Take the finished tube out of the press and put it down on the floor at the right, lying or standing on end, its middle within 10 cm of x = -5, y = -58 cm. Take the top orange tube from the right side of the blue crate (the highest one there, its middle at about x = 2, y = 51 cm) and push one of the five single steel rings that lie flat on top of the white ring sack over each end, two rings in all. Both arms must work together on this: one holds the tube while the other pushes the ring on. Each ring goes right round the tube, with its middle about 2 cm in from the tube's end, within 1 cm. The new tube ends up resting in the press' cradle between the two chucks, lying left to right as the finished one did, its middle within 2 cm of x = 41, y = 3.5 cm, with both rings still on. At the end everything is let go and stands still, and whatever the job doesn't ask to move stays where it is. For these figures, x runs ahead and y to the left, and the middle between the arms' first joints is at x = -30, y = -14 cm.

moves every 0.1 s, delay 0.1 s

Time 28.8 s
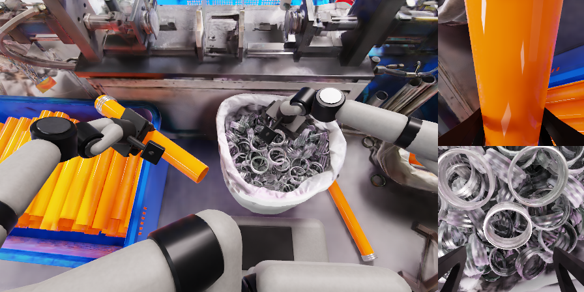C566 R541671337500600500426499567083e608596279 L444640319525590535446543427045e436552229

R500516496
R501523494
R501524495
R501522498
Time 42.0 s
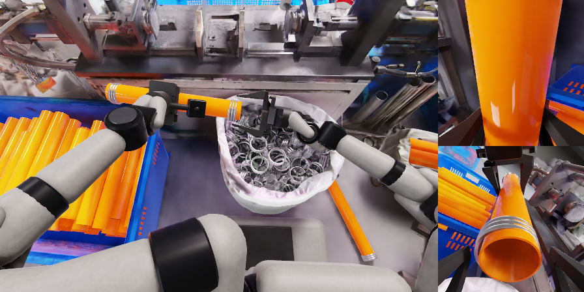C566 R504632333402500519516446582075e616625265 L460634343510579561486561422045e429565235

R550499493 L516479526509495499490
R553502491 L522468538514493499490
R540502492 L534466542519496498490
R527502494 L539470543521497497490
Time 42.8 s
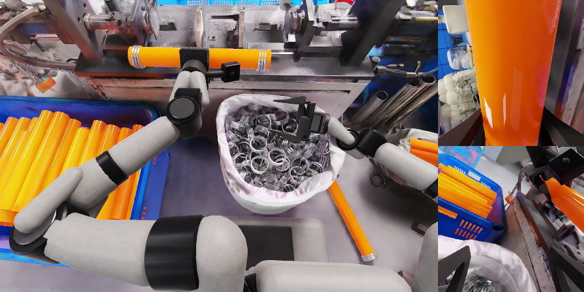C566 R527633329402501520517446582075e628616255 L483620371504540592498592460045e431596258

R500497497 L532475544522500499490
R500497498 L524489543513501499490
R500498499 L514493543506501500490
L508491542504501500490
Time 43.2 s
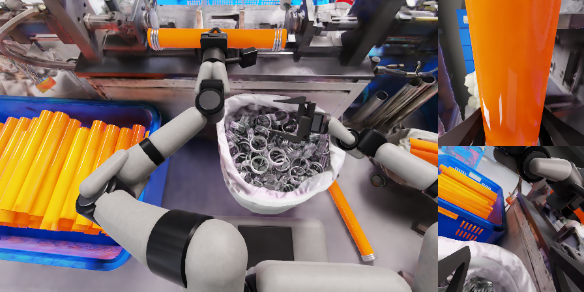C566 R527632329402500519516446582075e628616255 L491617387504521598499598479045e441608270

L506489539503501500490e524511522
L505493536
L507503528
L506509522
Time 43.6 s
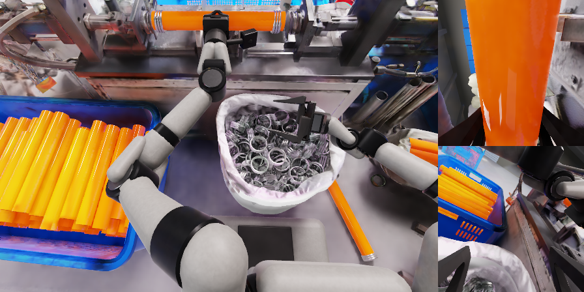C566 R527632329402500519516445582075e628616254 L492616402504519598499598481045e450612278

L505508515
L504507510
L504508506
L502512503
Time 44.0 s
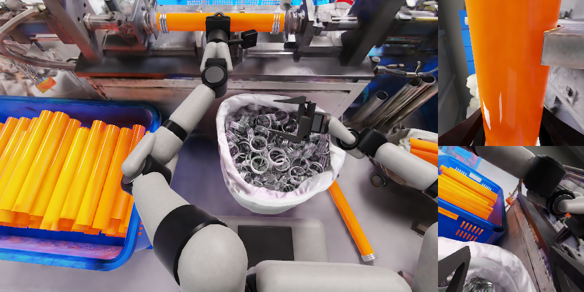C566 R527632329402500519516445582075e628616254 L493622407504519598499598481045e455614281

L501509502
L502505501
L502503501
L502503501
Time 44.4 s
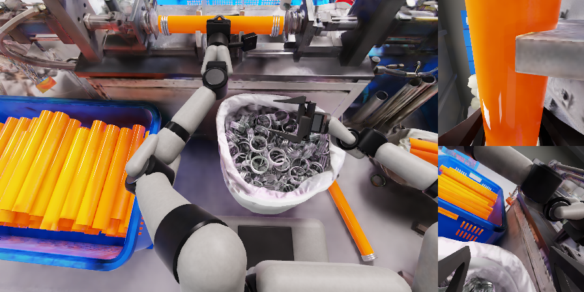C566 R527632329402500519516445582075e628616254 L493624408504518598499598482045e456616281

L502503500
L502503500
L502503500
L502503500
L501503500
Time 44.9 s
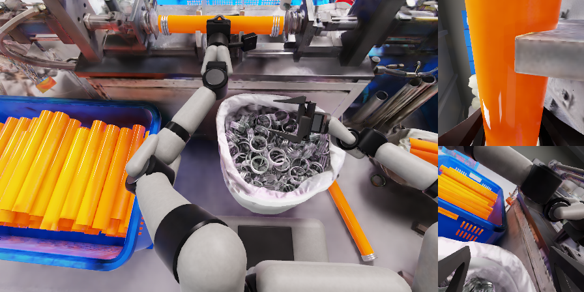C566 R527632329402500519516445582075e628616254 L493624408504518598499598482045e456616281

L501502500
L501502500
L501502500
L501501500500500500532
L501501500500500500532
L501501500500500500527
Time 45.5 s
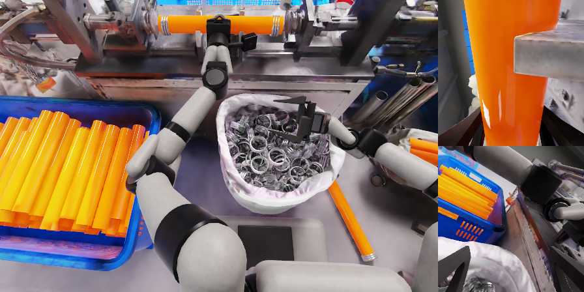C566 R527632329402500519516445582075e628616254 L494624408504518598499598482057e456616282

L500499500500500500508
hold
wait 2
L500498495
L500497489
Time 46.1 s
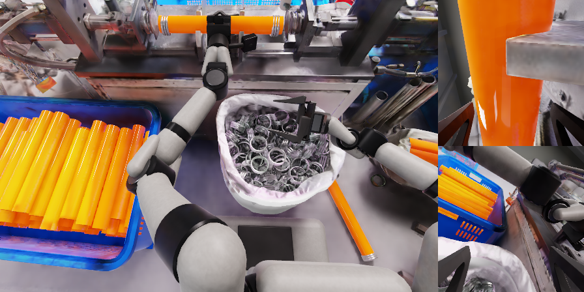C566 R527632329402500519516445582075e628616254 L494625408504518598499598482074e455616280

L499496475
L497497464
L496499459
L494500459
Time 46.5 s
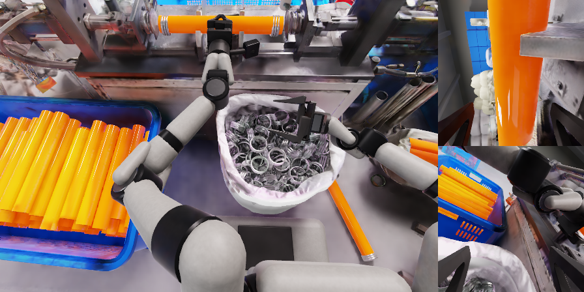C566 R527632329402500519516445582075e628616254 L494621397505516599499599484074e449616276

L495501470e482501481
L496503481e489503487
L497503491
L497501497
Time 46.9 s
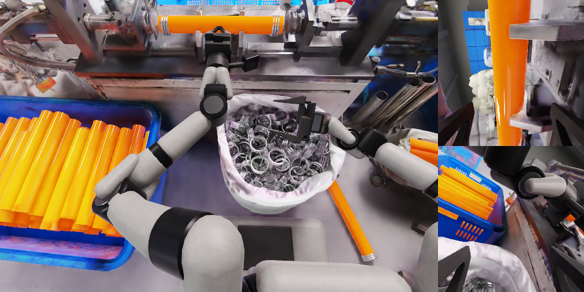C566 R527632329402500519516445582075e628616254 L493621386505518598499598482074e442615270

hold
hold
hold
hold
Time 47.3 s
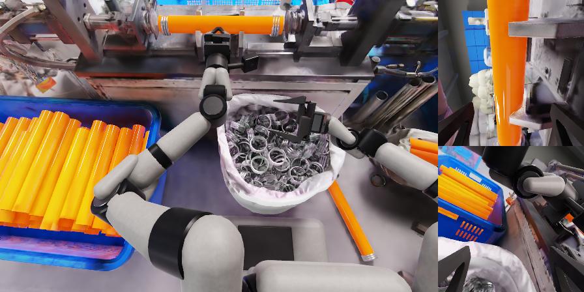C566 R527632329402500519516445582075e628616254 L493621386505518598499598482074e442615269

hold
hold
hold
hold
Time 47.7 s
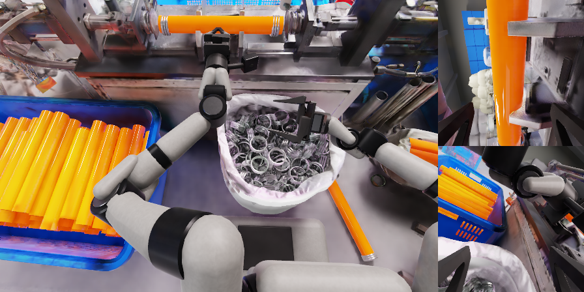C566 R527632329402500519516445582075e628616254 L493621386505518598499598482074e442615269

hold
hold
hold
hold
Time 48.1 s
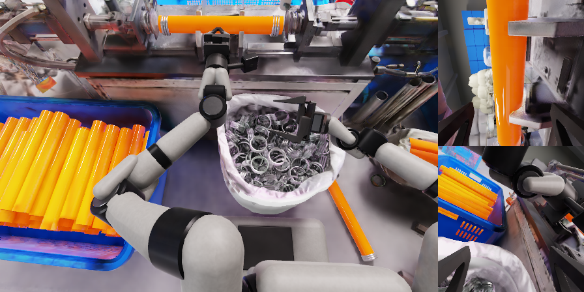C566 R527632329402500519516445582075e628616254 L493621386505518598499598482074e442615269

done
